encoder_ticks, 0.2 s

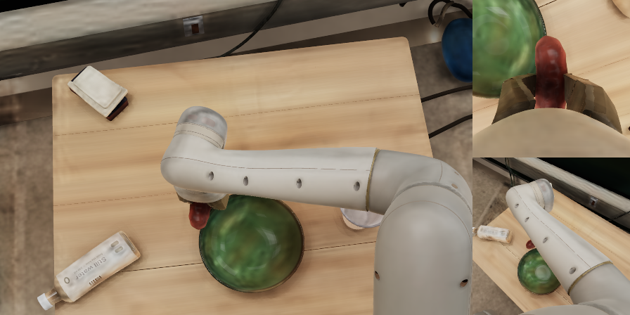R joints -4 51 67 85 -46 75 -90, 531 72 108, -1 3 -100, 35 93 2, 47. Camera 154 54 1334, 34 -4 -94, -12 -99 0
2002,2633,2811,3013,1524,2899,1021,47

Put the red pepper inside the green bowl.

1892,2598,2846,3142,1520,2856,1110,5
